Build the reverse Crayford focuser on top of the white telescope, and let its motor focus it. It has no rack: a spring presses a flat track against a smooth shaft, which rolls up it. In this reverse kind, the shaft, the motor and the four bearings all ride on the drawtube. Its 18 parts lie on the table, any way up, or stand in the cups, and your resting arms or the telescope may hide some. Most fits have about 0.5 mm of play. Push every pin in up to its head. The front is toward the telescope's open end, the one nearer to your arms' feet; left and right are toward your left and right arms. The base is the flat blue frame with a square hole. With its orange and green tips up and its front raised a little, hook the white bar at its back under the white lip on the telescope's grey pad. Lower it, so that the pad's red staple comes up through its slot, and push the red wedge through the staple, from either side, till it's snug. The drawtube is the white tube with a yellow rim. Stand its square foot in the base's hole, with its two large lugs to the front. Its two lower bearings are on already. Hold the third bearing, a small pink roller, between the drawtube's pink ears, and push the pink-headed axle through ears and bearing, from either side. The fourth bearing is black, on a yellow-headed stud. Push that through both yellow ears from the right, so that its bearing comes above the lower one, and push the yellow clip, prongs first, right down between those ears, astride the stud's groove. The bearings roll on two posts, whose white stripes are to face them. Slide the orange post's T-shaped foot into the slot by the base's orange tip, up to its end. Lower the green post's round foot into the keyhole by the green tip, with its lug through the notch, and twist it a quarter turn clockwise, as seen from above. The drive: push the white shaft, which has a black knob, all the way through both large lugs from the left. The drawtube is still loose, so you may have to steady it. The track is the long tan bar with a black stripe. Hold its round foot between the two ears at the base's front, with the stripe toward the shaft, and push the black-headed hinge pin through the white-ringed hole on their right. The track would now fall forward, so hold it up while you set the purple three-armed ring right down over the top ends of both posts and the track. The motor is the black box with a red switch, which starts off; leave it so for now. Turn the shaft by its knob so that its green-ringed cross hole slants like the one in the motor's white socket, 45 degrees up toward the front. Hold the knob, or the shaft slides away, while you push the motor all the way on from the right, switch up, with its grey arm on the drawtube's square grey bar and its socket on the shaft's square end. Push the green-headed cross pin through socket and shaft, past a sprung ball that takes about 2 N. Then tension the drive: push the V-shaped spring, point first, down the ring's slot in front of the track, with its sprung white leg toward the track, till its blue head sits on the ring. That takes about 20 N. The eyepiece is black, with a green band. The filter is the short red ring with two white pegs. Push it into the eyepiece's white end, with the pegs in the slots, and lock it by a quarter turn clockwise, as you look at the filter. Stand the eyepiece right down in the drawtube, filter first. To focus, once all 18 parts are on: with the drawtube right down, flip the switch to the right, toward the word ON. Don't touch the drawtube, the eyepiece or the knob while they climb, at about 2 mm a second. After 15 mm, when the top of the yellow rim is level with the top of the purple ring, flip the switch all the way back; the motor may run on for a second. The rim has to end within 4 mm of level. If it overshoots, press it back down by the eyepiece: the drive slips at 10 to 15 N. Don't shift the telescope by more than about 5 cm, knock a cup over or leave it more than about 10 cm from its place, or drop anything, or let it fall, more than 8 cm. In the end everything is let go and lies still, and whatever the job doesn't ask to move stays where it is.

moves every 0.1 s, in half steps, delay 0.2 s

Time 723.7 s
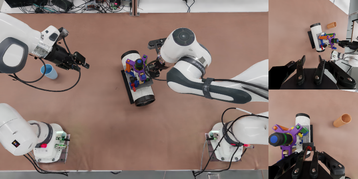C569 R531694354491598517596503528026e623590269 L441670344553585501585447501054e339601245

hold
R500498500
hold
R500496500
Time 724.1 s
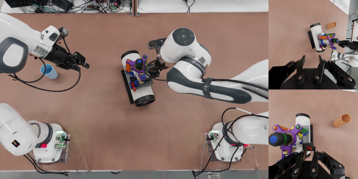C569 R531694354491598517596503528026e623590269 L441670344553585501585447501054e339601245

R500496500
R499494498
R499494498
R499492498
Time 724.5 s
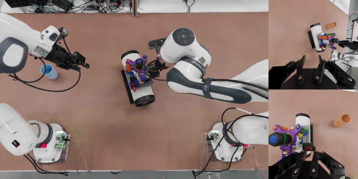C569 R531694354491598517596503528026e623590269 L441670344553585501585447501054e339601245

R499492498
R499490498
R499490498
R499490498
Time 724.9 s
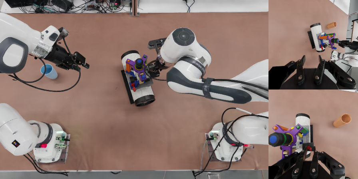C569 R531693354491598518596504528026e623590269 L441670344553585501585447501054e339601245

R501490497
R501490497
R501490497
R501490497
R502490495
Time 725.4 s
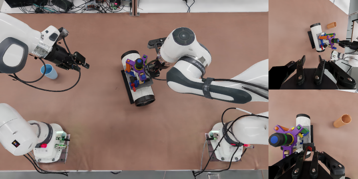C569 R531693354491598518596504528026e623590269 L441670344553585501585447501054e339601245

R503492494
R503492494
R503492494
R493492490497500499500
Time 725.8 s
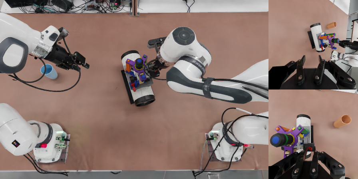C569 R530692354491598518596504528026e623590269 L441670344553585501585447501054e339601245

R482492487
R473492483496498502500
R465496480
R463500481
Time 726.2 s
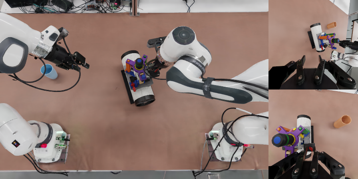C569 R529691354490598518596504528026e623590269 L441670344553585501585447501054e339601245

R463502481495500503500
R462506484495500503500
R468508487494498501500
R468510487494498501500
